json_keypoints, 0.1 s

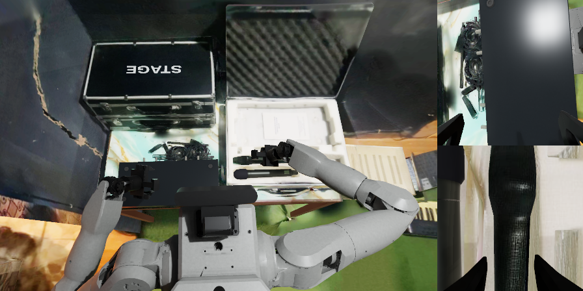R 428 -231 68, 9 37 -92, 100 -2 9, 45. L 312 270 234, 26 -45 -86, -94 9 -33, 89. Camera 51 -14 1364, 34 0 -94, -5 -100 -1
{"right": {"points": [417.5, -275.6, 178.3, 396.3, -229.9, 64.7, 460.6, -231.3, 70.5]}, "left": {"points": [281.1, 324.2, 336.2, 260.6, 274.9, 215.7, 363.1, 265.6, 251.3]}}

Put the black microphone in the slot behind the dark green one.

{"right": {"points": [414.5, -289.2, 226.3, 392.4, -244.7, 112.0, 459.4, -246.8, 118.1]}, "left": {"points": [281.3, 324.4, 336.1, 260.2, 275.1, 215.5, 363.8, 265.7, 251.5]}}
